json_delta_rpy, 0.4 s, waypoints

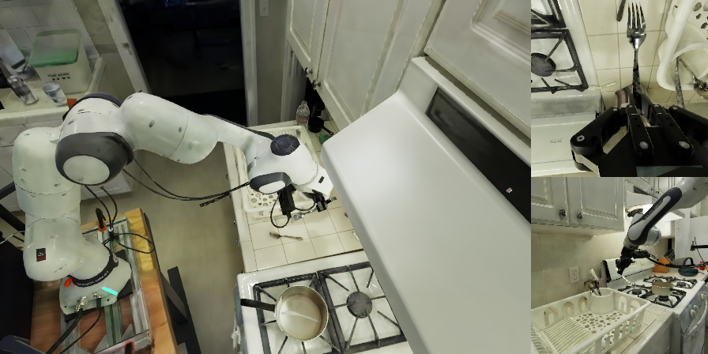R 730 -158 206, 44 -9 -90, 28 96 4, 13. Camera 328 -537 966, 28 57 -77, 90 -44 0

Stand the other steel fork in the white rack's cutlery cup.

{"arm": {"position": {"x": 76.9, "y": 103.3, "z": 64.6}, "rotation": {"roll": -7.6, "pitch": -26.1, "yaw": 7.7}, "grip": 0.00}}
